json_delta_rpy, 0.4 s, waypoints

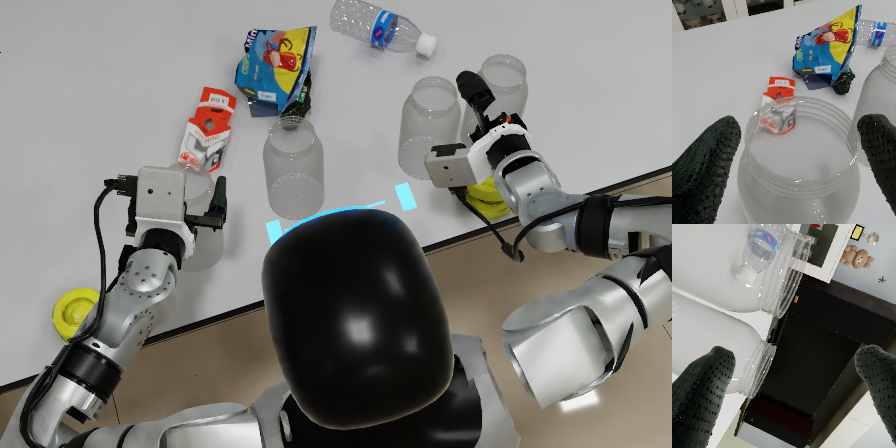R 380 -243 165, 96 -3 -29, 28 31 91, 74. L 371 121 151, 90 -33 -28, -36 -93 -6, 68. Camera -213 107 967, 50 -15 -85, -28 -96 0

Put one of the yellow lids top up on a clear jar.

{"right": {"position": {"x": -23.0, "y": -20.0, "z": -31.4}, "rotation": {"roll": 42.4, "pitch": 10.4, "yaw": -12.9}}, "left": {"position": {"x": -13.4, "y": -27.1, "z": -2.1}, "rotation": {"roll": -5.2, "pitch": -1.1, "yaw": -0.2}, "grip": 0.78}}
